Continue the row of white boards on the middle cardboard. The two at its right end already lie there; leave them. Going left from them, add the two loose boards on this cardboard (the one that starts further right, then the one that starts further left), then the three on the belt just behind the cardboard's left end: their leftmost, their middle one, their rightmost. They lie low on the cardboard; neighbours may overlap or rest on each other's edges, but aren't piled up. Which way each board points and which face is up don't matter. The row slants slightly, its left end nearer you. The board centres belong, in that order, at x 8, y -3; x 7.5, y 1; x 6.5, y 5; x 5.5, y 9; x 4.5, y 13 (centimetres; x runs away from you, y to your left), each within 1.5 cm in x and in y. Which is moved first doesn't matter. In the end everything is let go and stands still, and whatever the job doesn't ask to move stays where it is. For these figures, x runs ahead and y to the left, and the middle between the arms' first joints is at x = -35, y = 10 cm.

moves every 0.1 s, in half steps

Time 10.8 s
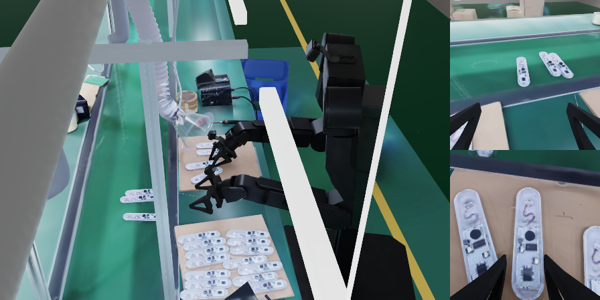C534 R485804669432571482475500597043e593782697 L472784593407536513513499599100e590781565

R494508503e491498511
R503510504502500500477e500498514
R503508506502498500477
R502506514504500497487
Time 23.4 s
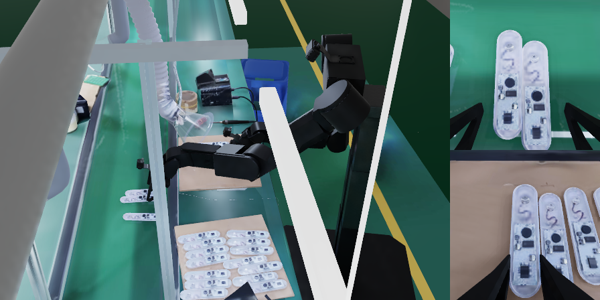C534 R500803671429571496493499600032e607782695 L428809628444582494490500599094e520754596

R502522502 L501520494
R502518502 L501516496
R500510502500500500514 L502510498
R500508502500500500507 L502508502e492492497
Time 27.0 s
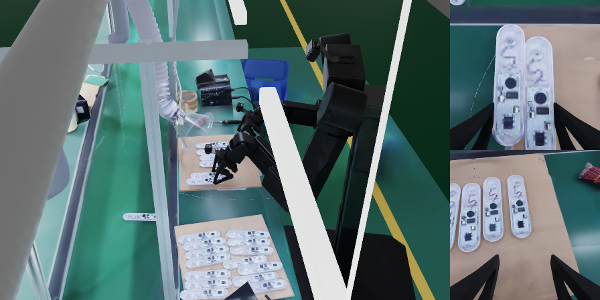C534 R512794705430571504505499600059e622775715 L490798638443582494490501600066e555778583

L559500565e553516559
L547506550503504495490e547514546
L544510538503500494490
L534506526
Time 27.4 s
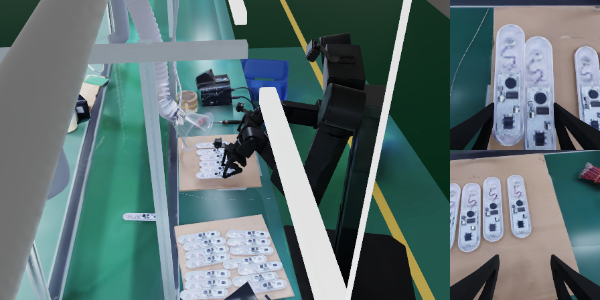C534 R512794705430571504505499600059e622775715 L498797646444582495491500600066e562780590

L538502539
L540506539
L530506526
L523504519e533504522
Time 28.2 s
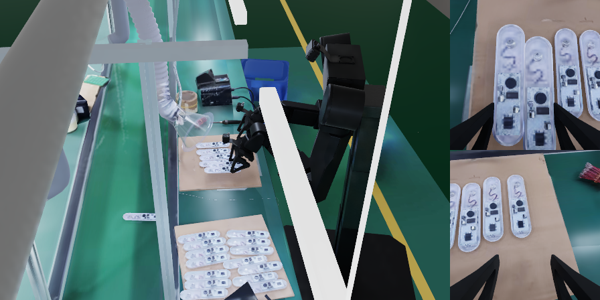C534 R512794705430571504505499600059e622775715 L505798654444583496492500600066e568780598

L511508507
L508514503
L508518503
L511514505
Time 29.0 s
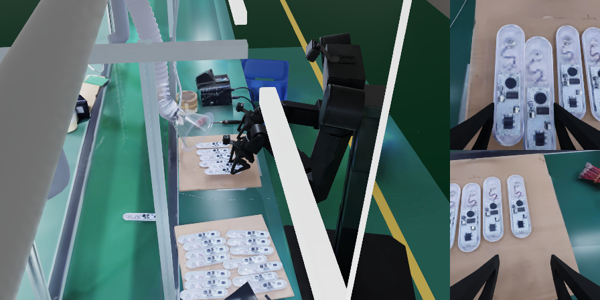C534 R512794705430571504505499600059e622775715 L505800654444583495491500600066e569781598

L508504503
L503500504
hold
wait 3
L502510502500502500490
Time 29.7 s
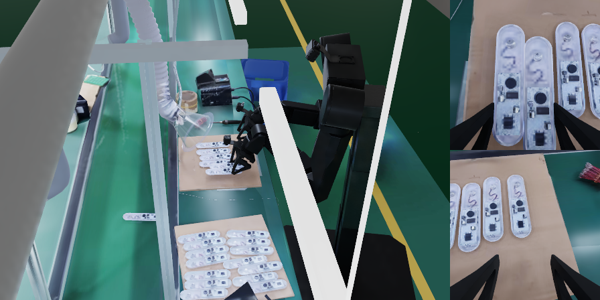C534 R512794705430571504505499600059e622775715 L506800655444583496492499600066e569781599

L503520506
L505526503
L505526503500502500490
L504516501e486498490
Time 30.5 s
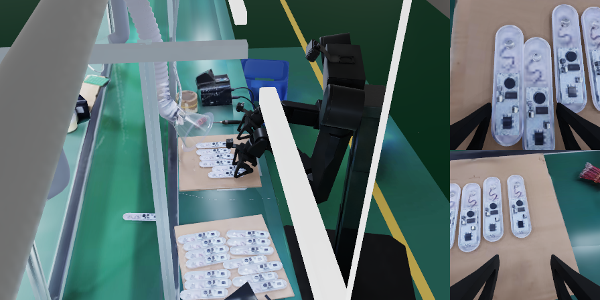C534 R512794705430571504505499600059e622775715 L508805657445583498493497600075e569781597

L490500489
L492478489497510506500e472498472
L495458491496520513500e468498456
L468456470498518514500
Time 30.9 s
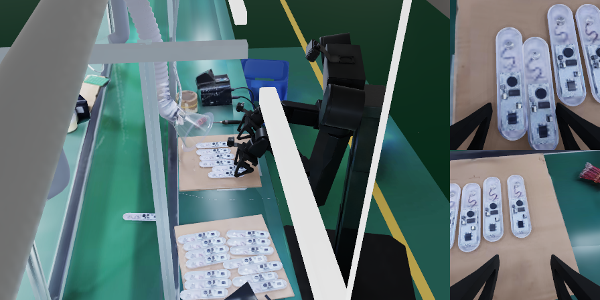C534 R512794705430571504505499600059e622775715 L509803656443582501501500600074e565781593

L443464455501508508500
L437472454501502506500
R505502479500498502500 L434478448501498506494
R510504456 L437484450501498504494
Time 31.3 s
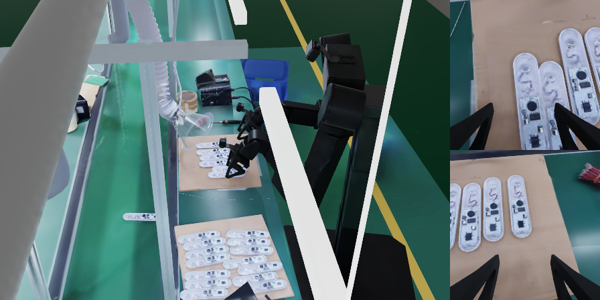C534 R513794705429571505505498600059e623775714 L500800649443582503504499600069e559779585

R514508440501496504500 L430482443
R513508417497492505500 L427482441
R517510417499492504500 L432482445501500504500
R518508411497490506500 L432482443
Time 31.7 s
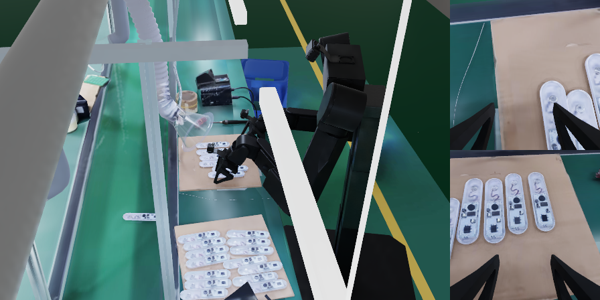C534 R516796692427568503502498600059e626776707 L489800640443582504505499600067e554777578

R513506436496492503500 L448480457e483490478
R512506440498494502500 L450482460499496504494e483490480
R511502432501494506500 L446488459500498502494
R520510406495492505500 L434488448
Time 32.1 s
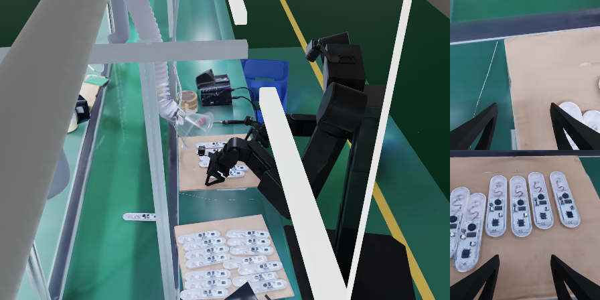C534 R518797681424565501499498600059e629777701 L481799634443582505505497600061e551775574

R515508435496494501500 L445486449495496505500
R511508446498494500500 L449492450
R508504442501494504500 L443496453
R516510425496494503500 L431492437498496500500
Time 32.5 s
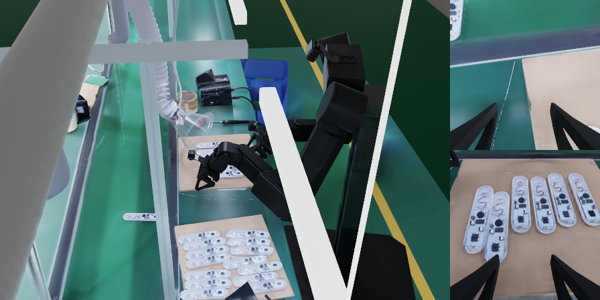C534 R520796671422563498496498600059e632777695 L473799627443582505506498600061e547773569

R515512433496494501500 L425492427496494501500
R513516448500494500500 L426492433496496503500
R510512456 L431496439
R505516465 L431496435
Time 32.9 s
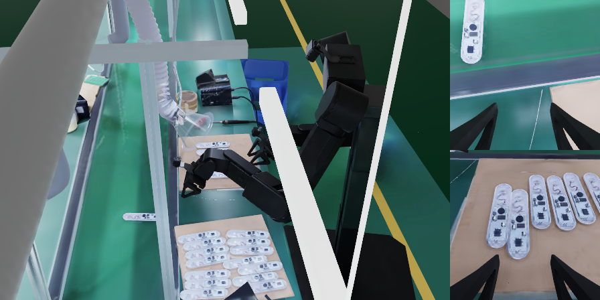C534 R522797664421562496494498600059e633777691 L461799618444582505506498600061e542769564

R497516476 L430494433
R490516485e481506511 L432494433
R492510487e482506513 L430496433496496501500
R494506483500494500500 L430496433
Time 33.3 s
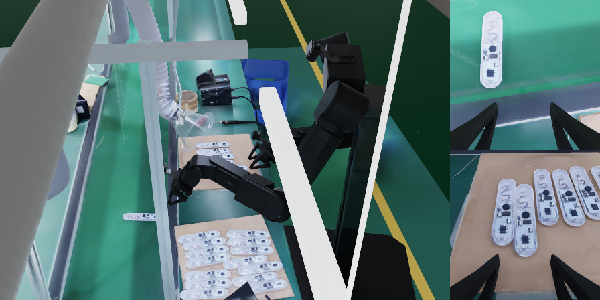C534 R523800662422563496495499600059e633777690 L450800609444583505506498600061e537765560

R493504493 L432496433
R493504495 L437498436498494498500
R493504495 L444502447
R495504495 L451500454
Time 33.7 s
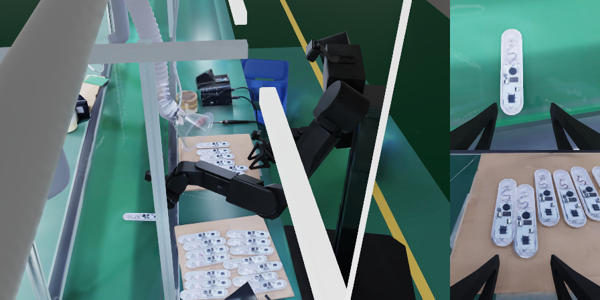C534 R522800662422563496494499600059e632777691 L440802601445583504505499600061e532761559

R497502494 L465498462
R497502496 L472502474
Re494502513 L474504483
Re494500513 L476504489
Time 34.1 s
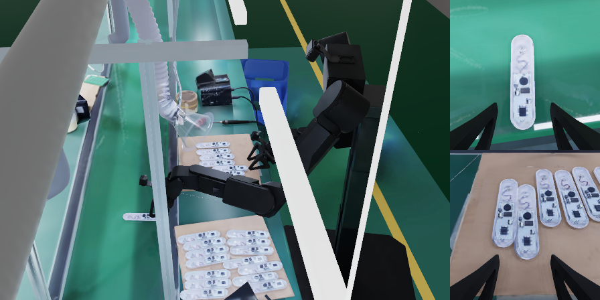C534 R522800662422563496493499600059e631778692 L436804597445583502504500600061e530759559

L479502497
L482500500
L484500500
L487500496
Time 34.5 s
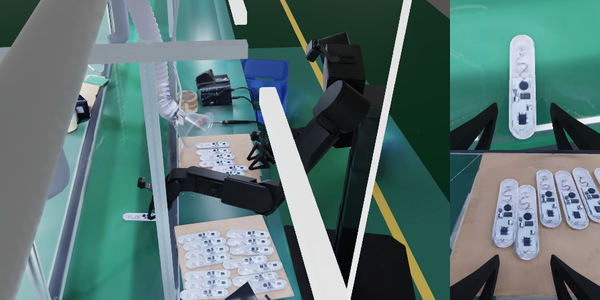C534 R522800662422563495493499600059e631778693 L434807598445583502504500600061e528758560

L490502497
L490496497
L492492499
L490488499
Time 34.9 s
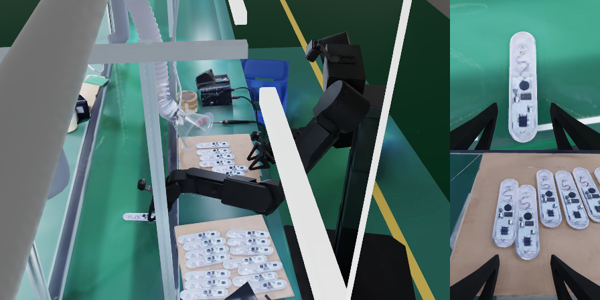C534 R522800661422563495493499600059e631778693 L434808597445584502504500600061e528758561

L490488499
L490488499
L490486497
L492488499
L496492499
hold
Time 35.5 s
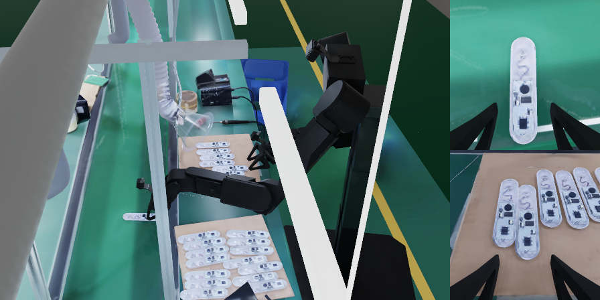C534 R522800661422563495493499600059e631778693 L433807597444583502504500600061e528758561

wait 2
R496506501 L500508498
R492514501 L500516498
R490520503 L502522498
R491522505 L504524499498498498500
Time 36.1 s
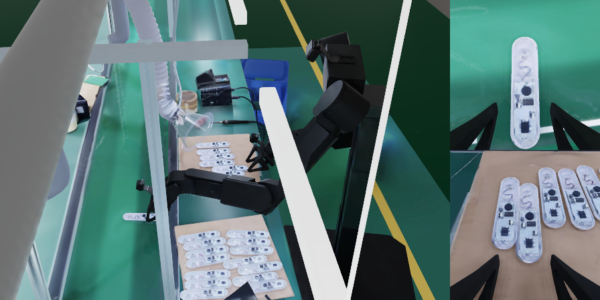C534 R521803661422562495493499600059e630778693 L433809597444583502504500600061e528758561

R493518507 L504522501
R495512509 L505518503
R487506506 L504514499
R476502505 L504512499
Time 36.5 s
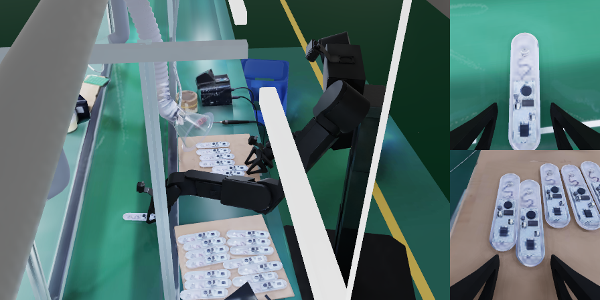C534 R519805661422563494492499600059e628779693 L433811597444583502503500600061e528758562

R469500506 L502510502500500498460
R466500505 L504508501500500498460
R468502504 L502506502500500498474
R466502503 L502504502500500500489
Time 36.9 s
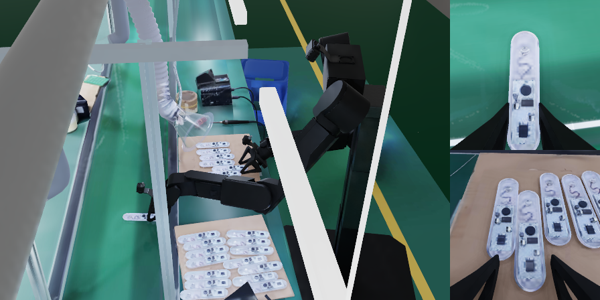C534 R513804661422562495492498600059e622780693 L433811597444583501503500600033e528758562

R470504504e468508500 L502478502500500500489
R471502506e470506504 L503456504500500498489
R484506502 L521440503499504504490
R496510499 L540438499497506506490
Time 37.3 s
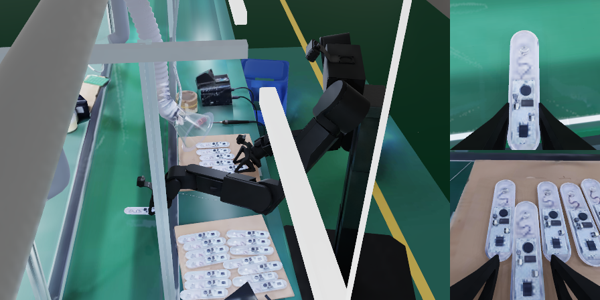C534 R508804661421562495493499600059e617781693 L435803598445584503503498600033e529759560

R504512497 L544452494497506506490
R504512499498500498461 L563484502498506502490
R504512499500500498461 L571488504496506503490
R504510501502502498474 L579486503497508505490
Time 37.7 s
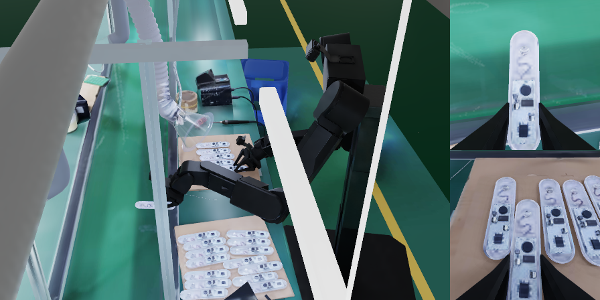C534 R508805661422562494493500600033e617781693 L447799598445583504505498600033e536762554

R504504501500502498487 L553490501497508505490
R504504501500500498487e497500508 L553488501496506503490
R502502502500500500487e498500512 L565488501496506503490
L577484504499508504490
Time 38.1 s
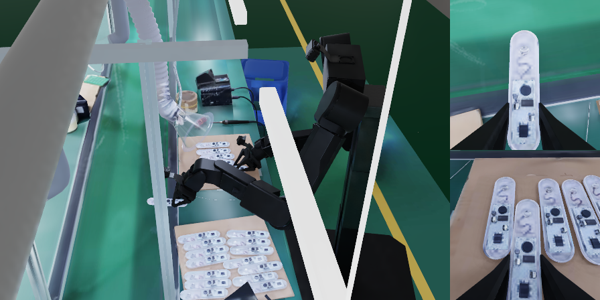C534 R508805661421562495493500600033e617781694 L457796599444583505508499600033e543765550

L561498500498506500490
R502488502 L555492503498506502490e543514486
R502474502 L565488501496506503490e546514484
R500464500 L575486504500506502490
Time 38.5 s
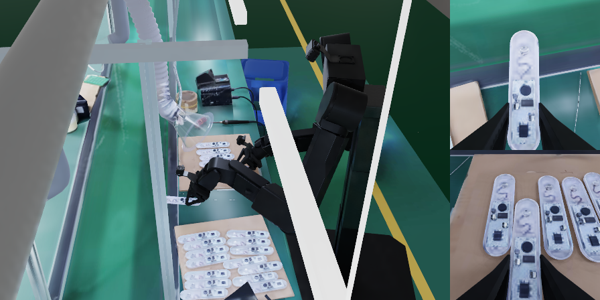C534 R509804661423564495493500600033e617781694 L469795600445583507511499599033e552767547

R496452499 L579492499498506502490
R494446497 L575488502498506502490
R486454486501500508490 L549492503
R480468472499500508490 L522496501
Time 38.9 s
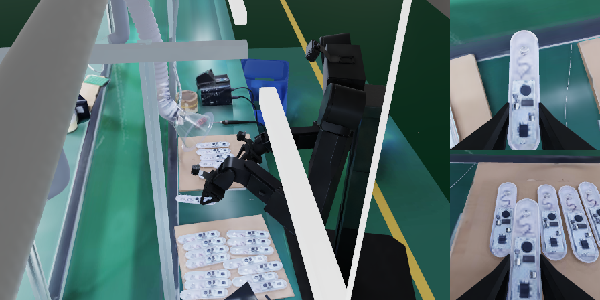C534 R509799661423564495493498600033e615782694 L480795601445583509513498599033e559769544

R473480449 L505496495
R468486430 L503496495
R469492423e448508461 L501496496
R473494435498496500490e451506478 L503496494
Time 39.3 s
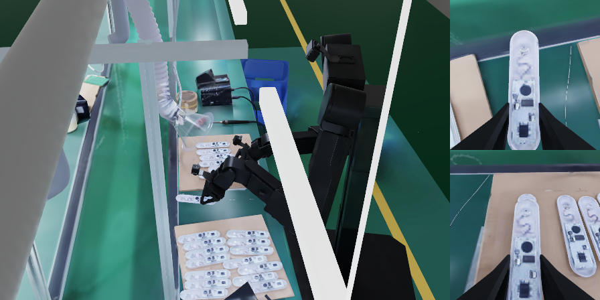C534 R505798650423563495493500600033e610783687 L480794600445583509513499599033e559769543

R477494447500494502490 L503498495
R482492468
R487492465496498503490e471502494 Le493492493
R486490470e466502505 Le491492491
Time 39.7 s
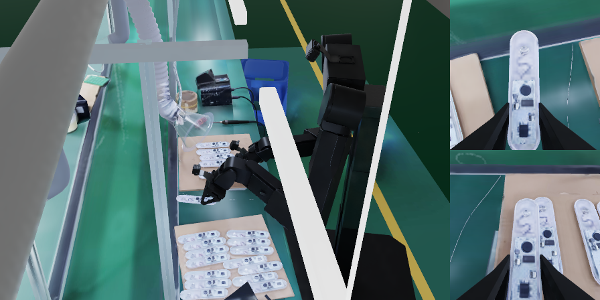C534 R502799643423563493491500600033e604783685 L481795600445583507513500599033e559768542

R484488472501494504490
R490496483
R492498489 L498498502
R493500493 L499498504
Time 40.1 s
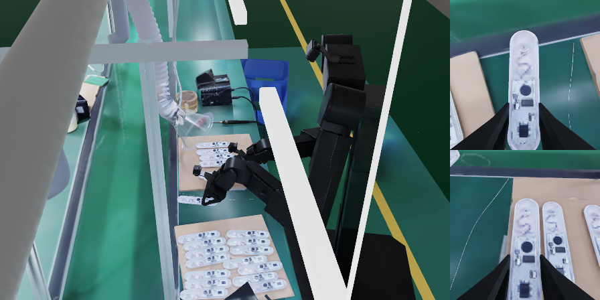C534 R501799640423563492489499599033e601783686 L481795600445583508514500599033e559768542

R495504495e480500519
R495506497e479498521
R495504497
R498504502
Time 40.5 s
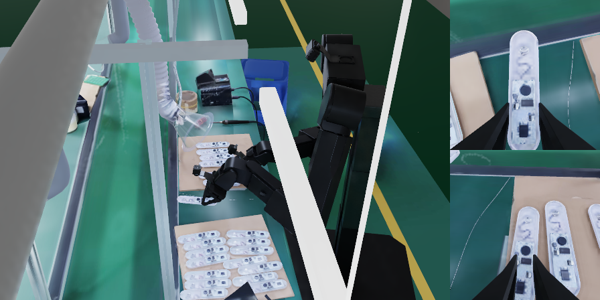C534 R500801640422562492489499599018e599783688 L481795600445583508513500599033e558768542

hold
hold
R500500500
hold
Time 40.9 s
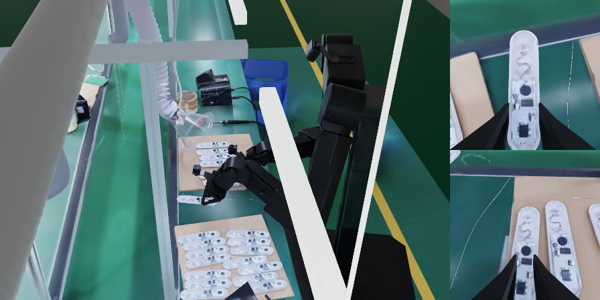C534 R500801640422562492489499599018e599783688 L481795600445583508514500599033e558768542

hold
hold
R506500499500504488520
R514500500501508476520
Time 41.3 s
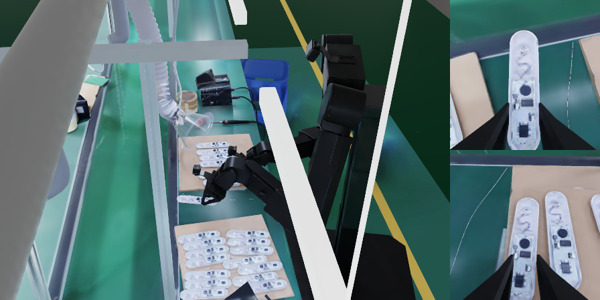C534 R502803641427569494491499600031e598783688 L481795600445583508514500599033e558768542

R507482495501510476521
R507474489499512476512e462498475
R507472489497514478507e459498477
R502468488499510480500
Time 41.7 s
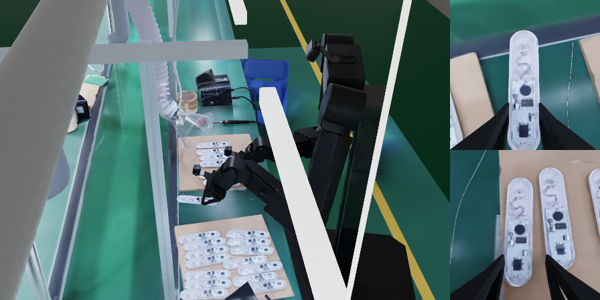C534 R506803641444583502499497600047e593783685 L481795600445583508514500599033e558768542

R498478486497506490500
R490486485494502503500
R495500497
Re489498510
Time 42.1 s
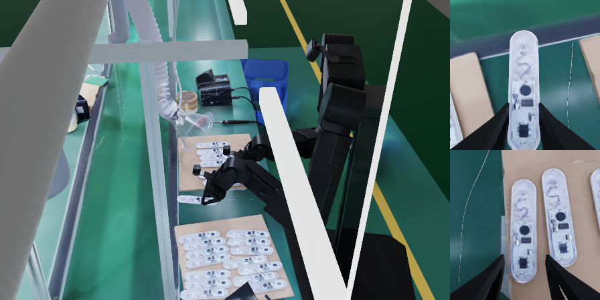C534 R506801640445584501501499600047e591783683 L481795600445583508514500599033e558768542

Re489498508
R495496497
R496498501
hold
R496498501
R496498501
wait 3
R498506500
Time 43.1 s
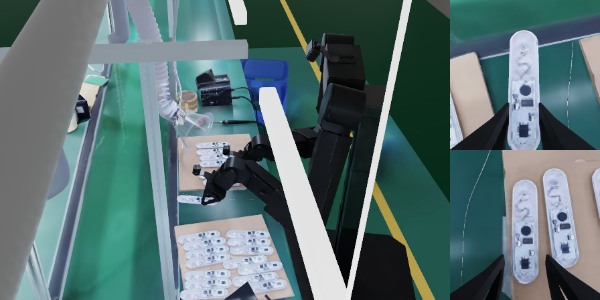C534 R505801639445584501501500600047e590783684 L481795600445583508514500599033e558768542

R496514501
R498520500
R500520502500500500500
R502516502e488498518
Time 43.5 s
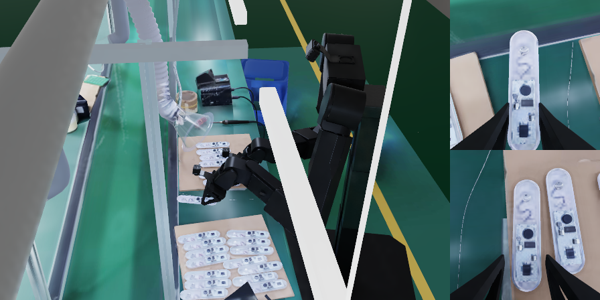C534 R505804639444583500501500600047e589783684 L481795600445583508514500599033e558768542

R505516503e487498520
R501510504
R502506498
R503504495500500500473
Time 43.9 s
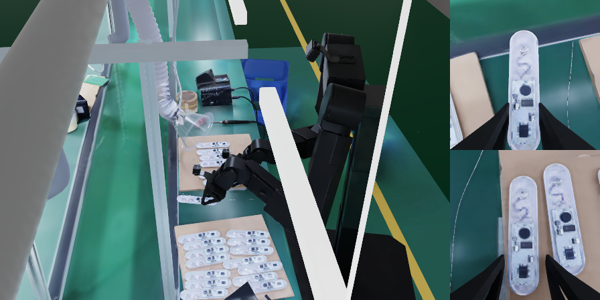C534 R505805640444583501501499600041e588783686 L481795600445583508514500599033e558768542

R504504497500500498473
R503502495500500498484e484498514
R503500495500500500488e482496517
R500480500502496502488
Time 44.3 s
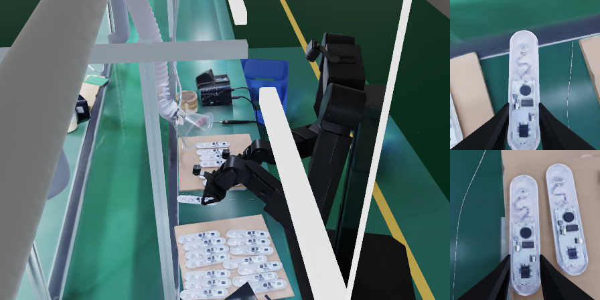C534 R505805639445583501501499600032e586782688 L481795600445583508514500599033e558768542

R503464504500500500488
R498448502
R494444499
R488466500497492505490
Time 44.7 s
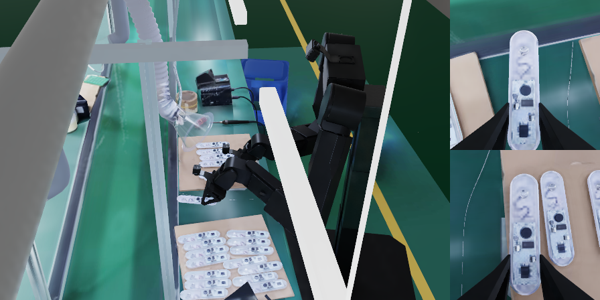C534 R505799639446584501500499600032e584782688 L481795600445583508514500599033e558768542

R484486500499486504490
R487498510500488502490
R495504507
R498504502
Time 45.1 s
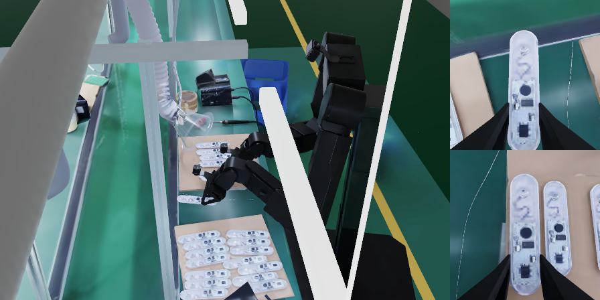C534 R503799640444583498493498600032e582781692 L481795600445583508514500599033e558768542

R502510498
R502512498
R506512499
R506508501
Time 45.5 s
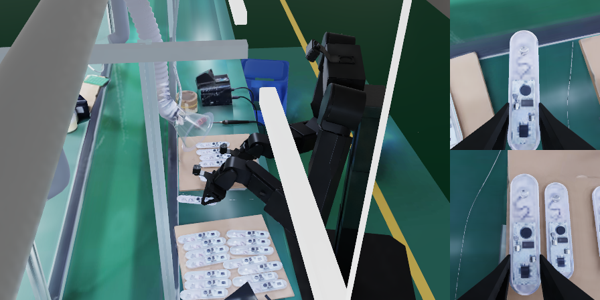C534 R502800640444583497493498600032e582781692 L481795600445583508514500599033e558768542

R506504501
R504504501
R504504499
R504504501
R504502499
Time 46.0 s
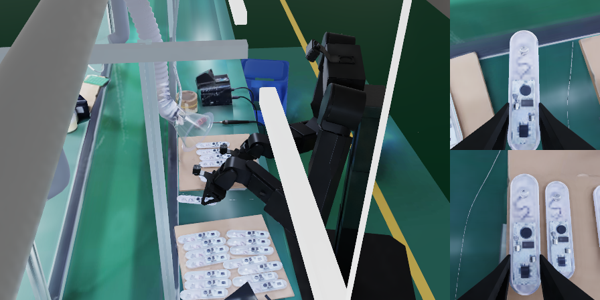C534 R502800640444583497493499600032e582781692 L481795600445583508514500599033e558768542

R504502499
hold
hold
hold
R500510498
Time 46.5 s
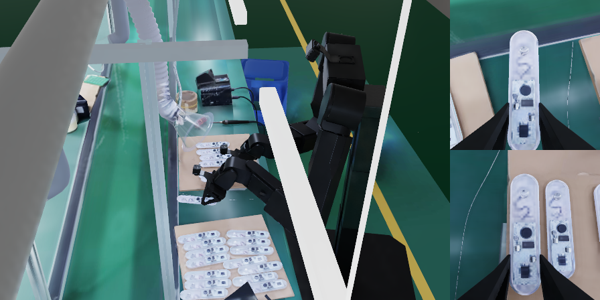C534 R503800640444583497493499600032e582781693 L481795600445583508514500599033e558768542

R500520498498502498490
R500526500
R498524500
R500518500
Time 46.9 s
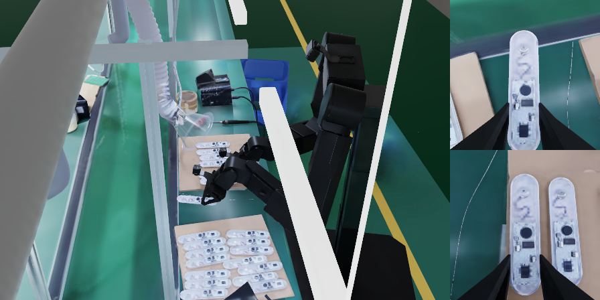C534 R502804640444583496493499600032e582781693 L481795600445583508514500599033e558768542

R502514500
R502510500498502498514
R504506499498502498507e495498505
R504504499500502498505e493498507
